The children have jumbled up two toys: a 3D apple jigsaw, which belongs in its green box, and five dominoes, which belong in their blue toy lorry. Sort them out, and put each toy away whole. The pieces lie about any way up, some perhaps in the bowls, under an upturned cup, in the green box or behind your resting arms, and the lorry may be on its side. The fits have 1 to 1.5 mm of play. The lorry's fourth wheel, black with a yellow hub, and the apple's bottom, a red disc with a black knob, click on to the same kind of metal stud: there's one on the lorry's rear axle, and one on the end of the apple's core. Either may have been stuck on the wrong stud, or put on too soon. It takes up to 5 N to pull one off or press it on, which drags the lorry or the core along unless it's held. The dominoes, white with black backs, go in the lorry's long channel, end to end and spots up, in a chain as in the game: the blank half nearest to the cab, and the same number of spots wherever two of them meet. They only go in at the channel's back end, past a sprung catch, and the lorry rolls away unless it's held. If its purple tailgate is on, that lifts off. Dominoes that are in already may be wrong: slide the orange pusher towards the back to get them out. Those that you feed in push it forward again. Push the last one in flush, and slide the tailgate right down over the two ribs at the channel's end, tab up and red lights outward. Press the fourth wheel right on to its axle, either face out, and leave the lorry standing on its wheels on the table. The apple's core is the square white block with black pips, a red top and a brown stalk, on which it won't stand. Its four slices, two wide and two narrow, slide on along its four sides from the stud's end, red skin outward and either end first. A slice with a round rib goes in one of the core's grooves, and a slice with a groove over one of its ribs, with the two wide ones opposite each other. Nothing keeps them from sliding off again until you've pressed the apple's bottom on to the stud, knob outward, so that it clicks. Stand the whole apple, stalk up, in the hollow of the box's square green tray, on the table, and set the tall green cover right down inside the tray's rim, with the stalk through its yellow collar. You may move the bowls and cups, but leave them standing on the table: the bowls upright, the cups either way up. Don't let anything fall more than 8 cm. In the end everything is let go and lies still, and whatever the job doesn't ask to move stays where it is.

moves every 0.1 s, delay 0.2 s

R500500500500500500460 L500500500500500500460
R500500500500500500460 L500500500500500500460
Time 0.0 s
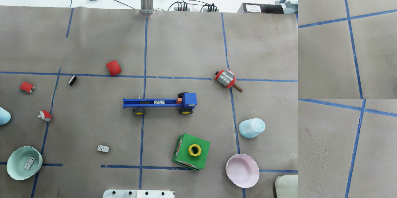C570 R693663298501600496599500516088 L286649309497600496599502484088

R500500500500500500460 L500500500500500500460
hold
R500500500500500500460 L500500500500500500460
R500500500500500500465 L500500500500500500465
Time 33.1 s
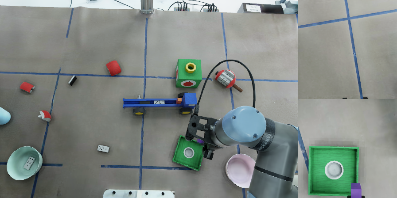C570 R553684276500600500531500595016 L286649309497600496599502484026

R533519525
R519511514
R510506507
R505503503
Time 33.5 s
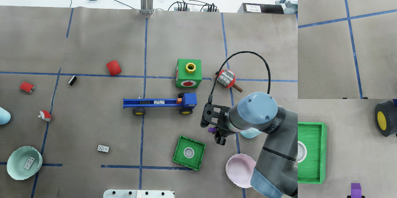C570 R566692287500600500530500595016 L286649309497600496599502484026

R503501501
hold
hold
R498499499
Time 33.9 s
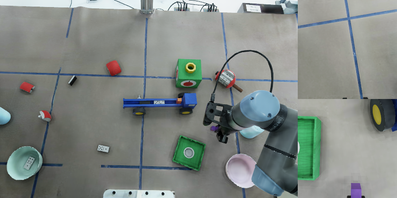C570 R568694288500600500530500595016 L286649309497600496599502484026

R498499499
R498499499
R498499499
R498499499
hold
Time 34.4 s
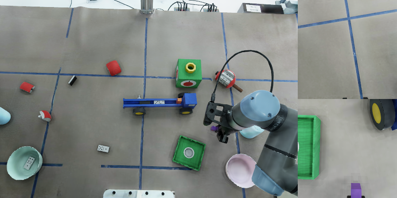C570 R568694288501600500530500595016 L286649309497600496599502484026

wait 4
R500502500
R500502500
R500504500
R501505500
R501505501
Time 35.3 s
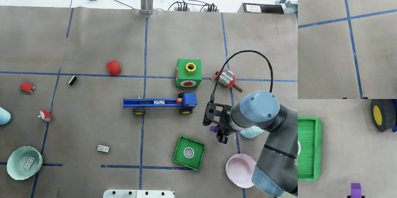C570 R567693288500600500530500595016 L286649309497600496599502484026

R501505501
R501505500
R501505500
R501505500
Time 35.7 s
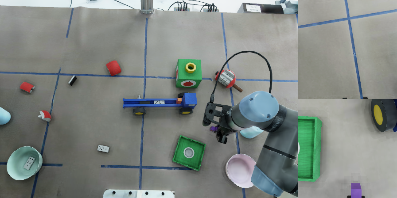C570 R567694288500600500530500595016 L286649309497600496599502484026

R501505500
R501505500
R501505500
R501505500
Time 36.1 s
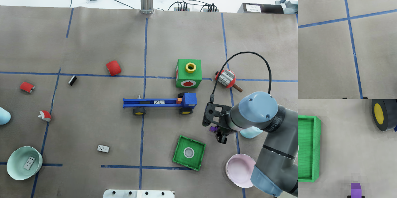C570 R567695288500600500530500595016 L286649309497600496599502484026

R500505500
R500506500
R500506500
R501506500
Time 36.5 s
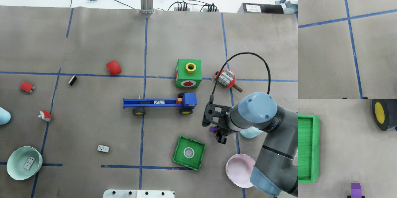C570 R567696288500600500530500595016 L286649309497600496599502484026

R501505500
R501505500
R501505500
R501505500
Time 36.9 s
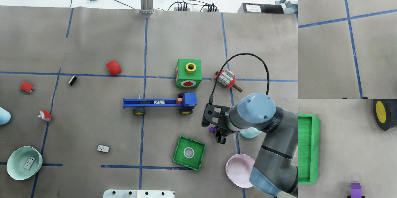C570 R567697288500600500530500595016 L286649309497600496599502484026

R501505500
R501505501
R501505501
R501505500
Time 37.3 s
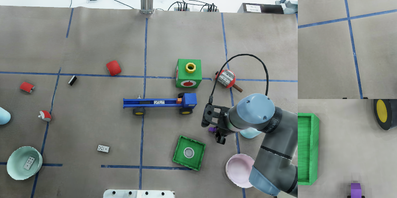C570 R567698288500600500530500595016 L286649309497600496599502484026

R501504500
R501504500
R501503500
R501502500
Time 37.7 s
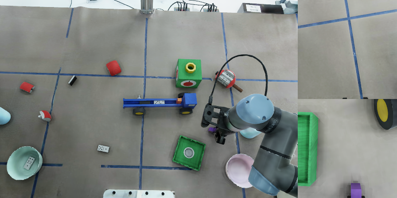C570 R567699288500600500530500595016 L286649309497600496599502484026

hold
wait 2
R500501500500499500514
R500501500500499500512
R500500500500499500512
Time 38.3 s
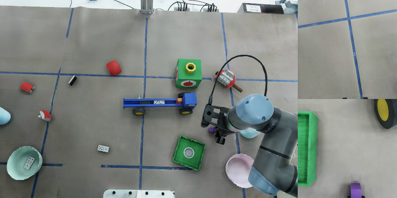C570 R568700288500600500530500595016 L286649309497600496599502484026

R500500500500499500512
R500500500500500500508
hold
hold
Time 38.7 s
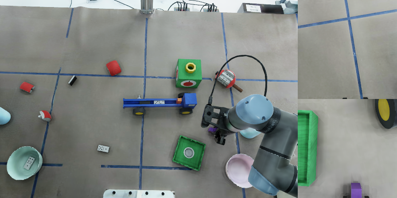C570 R568700288500600500529500596028 L286649309497600496599502484026

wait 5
R500481500
R500463500
R500455501500500501512
R502452502500500501512
R507457507502502503512
R513462512504504506512
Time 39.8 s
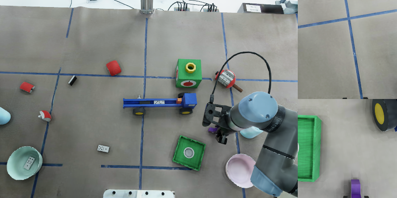C570 R567694288500600500530500596027 L286649309497600496599502484026

R522462521507508510500
R529461529509511514500
R535458535511514517500
R539456538512515519500
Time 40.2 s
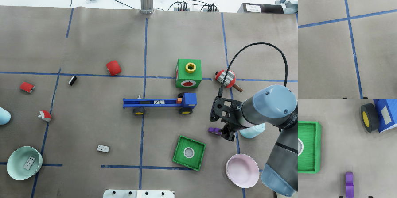C570 R570684291496600503533498595040 L286649309497600496599502484026

R531466530510512515500
R522475520507508511500
R513485511504505506500
R506492505502502503500
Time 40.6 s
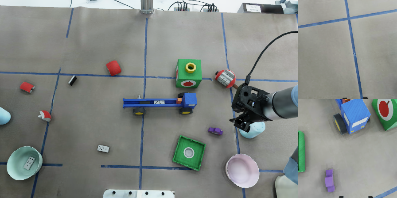C570 R579675299483598514544495590040 L286649309497600496599502484026

R503495502
R501497501
R500498501
hold
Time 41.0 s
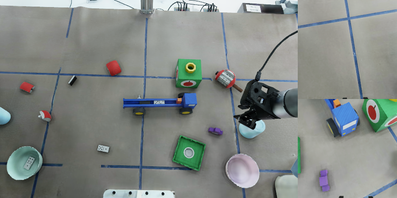C570 R581673301480597517546494588040 L286649309497600496599502484026

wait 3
R500502501500500501500
R500504505501501502500
R502509511503503504500
R504514519504505506500
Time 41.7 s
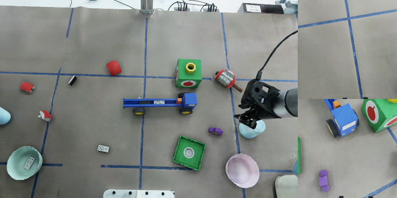C570 R581672301480596517546494588040 L286649309497600496599502484026

R507518527506507509500
R510522533507508511500
R513524537508509514500
R518525539508510516500
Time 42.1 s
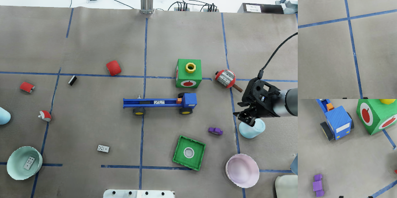C570 R582675305476595521549494587040 L286649309497600496599502484026

R523524540508511518500
R528522538508511519500
R532520535508511520500
R536516531508511521500
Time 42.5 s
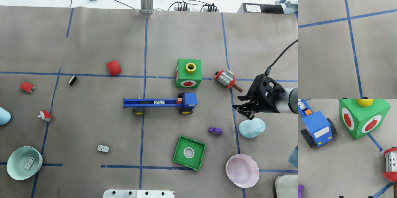C570 R585680314466589529557494582040 L286649309497600496599502484026

R539512527508510521500
R541509521507510520500
R541505516506509519500
R539502512505508518500
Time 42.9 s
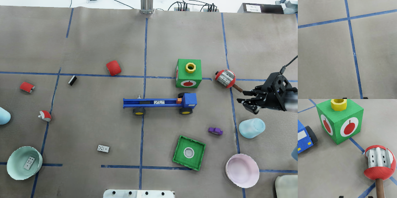C570 R593684322455580539565499576040 L286649309497600496599502484026

R536500508504506516500
R530499505503505513500
R523499502503503510500
R516499501502502506500
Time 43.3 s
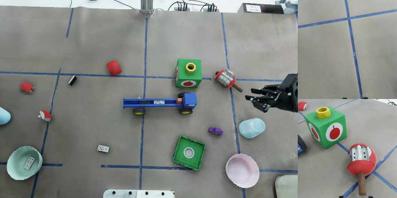C570 R602685325446571546569505572040 L286649309497600496599502484026

R510500500501501503500
R506500500
R503500500
R502501500
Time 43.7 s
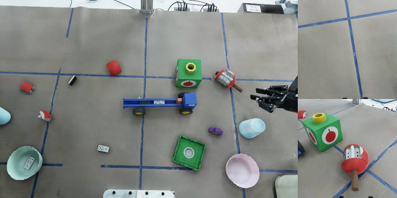C570 R607685325443566548570508571040 L286649309497600496599502484026

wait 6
R496502504
R492505507
R487507511
R485509513
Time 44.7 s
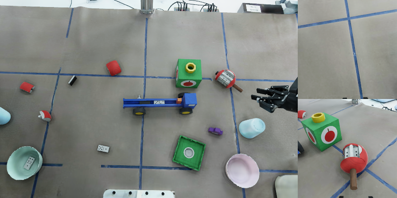C570 R607685325443566548570509571040 L286649309497600496599502484026

R483510514
R483510514
R483510513
R484510512
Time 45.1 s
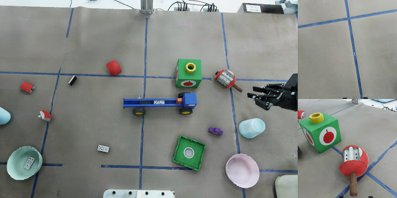C570 R604687328443566549570508571040 L286649309497600496599502484026

R487508510
R488508509
R489508507500499501500
R490508507
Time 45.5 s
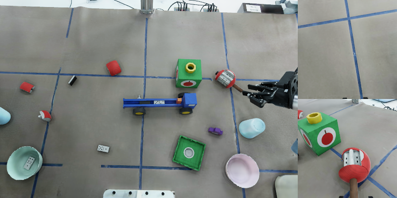C570 R601689331443566549570508571040 L286649309497600496599502484026

R490508506
R491507506
R492507505
R493506504
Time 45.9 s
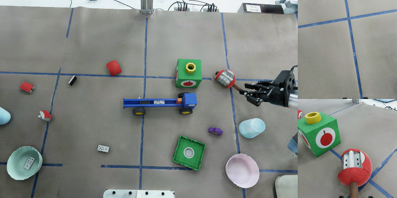C570 R599691333442566548570509571040 L286649309497600496599502484026

R493506504
R494505504
R494505503
R494504503
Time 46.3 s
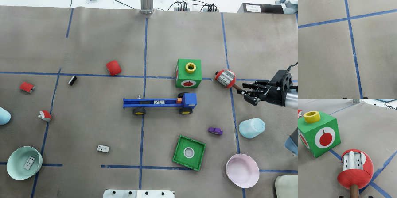C570 R597693334442566548570509571040 L286649309497600496599502484026

R495504502
R495504502
R496503502
R496503502
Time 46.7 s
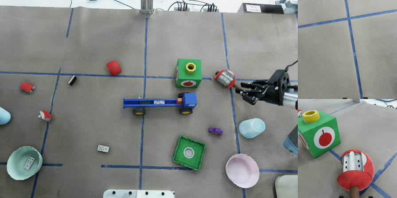C570 R596694335442566548570509571040 L286649309497600496599502484026

R496503502
R496503502
R496503502
R496503501
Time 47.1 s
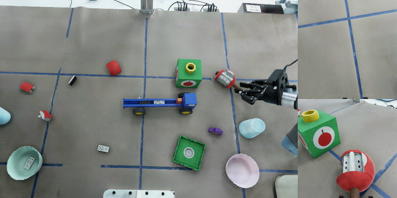C570 R595694336442566548570509571040 L286649309497600496599502484026

R496502501
R496503501
R496503501
R496503502
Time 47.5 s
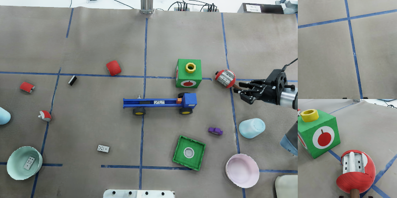C570 R595695336442566548570509571040 L286649309497600496599502484026

R497502501
R498501501
hold
hold
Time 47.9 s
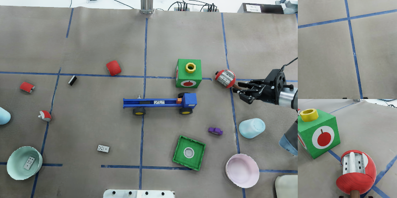C570 R594695337442566548570509571040 L286649309497600496599502484026

R499501500500500500461
R499500499500500500461
R499500499500500500461
hold
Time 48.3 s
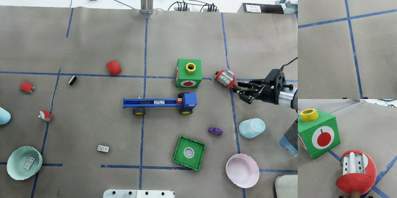C570 R594696337442566548570509571040 L286649309497600496599502484026

R500500500500500500473
R500500500500500500484
R500500500500500500485
R500500500500500500485
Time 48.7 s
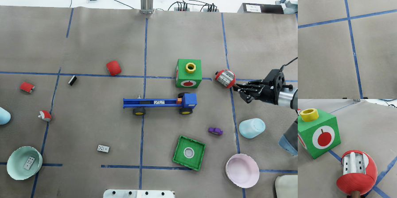C570 R594696337442566548570509571016 L286649309497600496599502484026

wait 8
R500482500
R500465500
R501448500
R501437501
R501449501
R501463500
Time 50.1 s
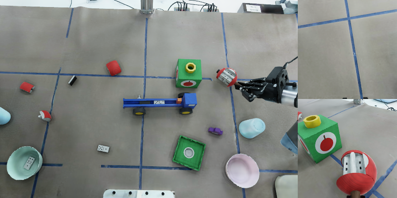C570 R594689337442566548570509571016 L286649309497600496599502484026

R501478500
R501489500
R501494500
R501497501
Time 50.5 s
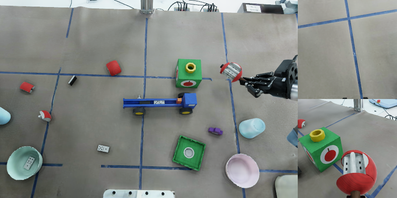C570 R594679337442566548570509571016 L286649309497600496599502484026

hold
hold
hold
hold
